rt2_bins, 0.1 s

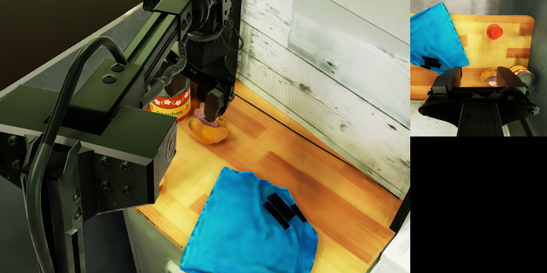R 318 146 154, -7 2 -100, 4 100 1, 48. Camera -17 -142 621, 49 40 -77, 63 -77 0

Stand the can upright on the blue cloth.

0 130 132 125 127 128 118 34
